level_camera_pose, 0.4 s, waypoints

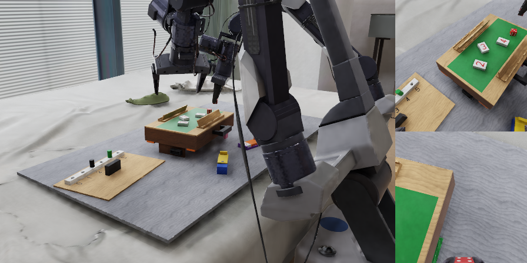R 61 312 1269, -25 97 6, 23 0 97, 14. L -44 196 907, -12 84 53, 98 0 22, 95. Camera 436, 0 32 95, 100 0 0
R515578567475597506523500597014 L489549477488584553598500522095

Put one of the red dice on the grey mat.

R523585575474596504515500599000
